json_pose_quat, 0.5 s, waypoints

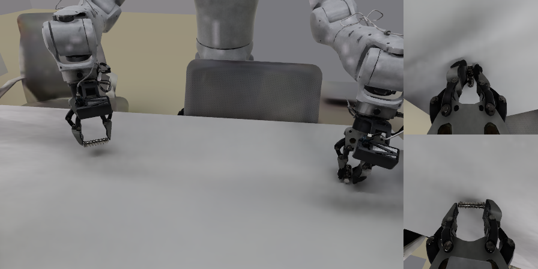R 489 -305 47, 30 16 -94, 49 -87 1, 59. L 528 314 17, 28 -13 -95, -43 -90 0, 15. Camera 992 -5 417, -83 -5 -55, -8 100 2
{"right": {"position": [0.489, -0.305, 0.047], "rotation": [0.041, -0.953, -0.248, -0.170], "gripper": 0.059}, "left": {"position": [0.528, 0.314, 0.017], "rotation": [0.035, 0.964, -0.215, 0.151], "gripper": 0.015}}

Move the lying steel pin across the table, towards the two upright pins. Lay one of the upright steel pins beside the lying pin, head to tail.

{"right": {"position": [0.489, -0.304, 0.047], "rotation": [0.042, -0.953, -0.248, -0.170], "gripper": 0.052}, "left": {"position": [0.527, 0.314, 0.036], "rotation": [0.037, 0.964, -0.216, 0.151], "gripper": 0.009}}
